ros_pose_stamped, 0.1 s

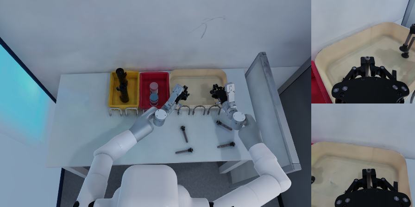R 654 -345 144, 93 26 -27, 28 -96 2, 8. L 643 -171 142, 80 -56 -20, -58 -82 -2, 8. Camera 10 -15 1262, 43 1 -90, 1 -100 0
right_pose: {position: {x: 0.6541, y: -0.3452, z: 0.1442}, orientation: {x: -0.787, y: -0.119, z: -0.600, w: 0.077}}
right_gripper: {position: 0.0083}
left_pose: {position: {x: 0.6430, y: -0.1709, z: 0.1417}, orientation: {x: 0.735, y: -0.240, z: 0.607, w: 0.185}}
left_gripper: {position: 0.0082}

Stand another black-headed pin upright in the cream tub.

right_pose: {position: {x: 0.6542, y: -0.3449, z: 0.1152}, orientation: {x: -0.790, y: -0.105, z: -0.598, w: 0.079}}
right_gripper: {position: 0.0000}
left_pose: {position: {x: 0.6437, y: -0.1726, z: 0.1128}, orientation: {x: 0.745, y: -0.225, z: 0.601, w: 0.183}}
left_gripper: {position: 0.0000}
